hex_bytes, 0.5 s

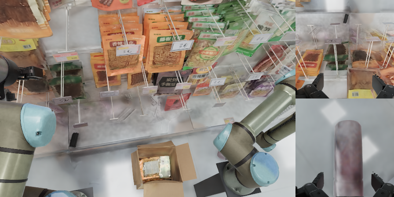R 765 1414 506, -9 98 -16, -88 0 47, 87. L -343 574 381, -9 88 46, -99 -1 -17, 88. Camera 1561, 8 87 49, 100 -9 0

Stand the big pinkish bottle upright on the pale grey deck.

7DB841B3080080080000D800800800800800800000
